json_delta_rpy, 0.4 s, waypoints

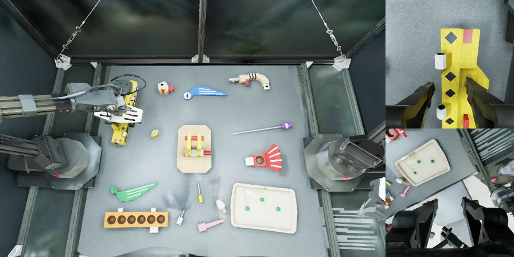R -170 -352 315, -23 17 -96, -54 -84 -2, 36. L 130 286 51, 7 10 -99, 11 99 11, 39. Camera -146 29 828, 32 1 -95, 1 -100 0

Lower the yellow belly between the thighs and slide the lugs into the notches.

{"right": {"position": {"x": 0.0, "y": 0.1, "z": 0.2}, "grip": 0.60}, "left": {"position": {"x": -0.3, "y": 0.9, "z": -0.4}, "rotation": {"roll": 0.2, "pitch": 0.0, "yaw": 0.1}, "grip": 0.00}}
